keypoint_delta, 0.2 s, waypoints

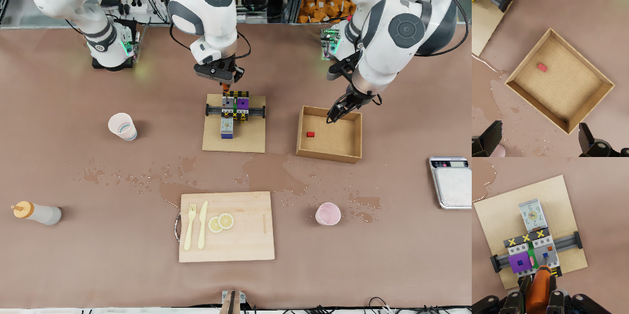R -46 835 577, 1 100 1, -95 1 30, 22. L 332 787 425, 0 100 1, 86 0 51, 85. Camera 1056, -1 94 34, 100 1 0

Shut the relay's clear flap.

R504501499477501508519500495 L500500500500500500500500500
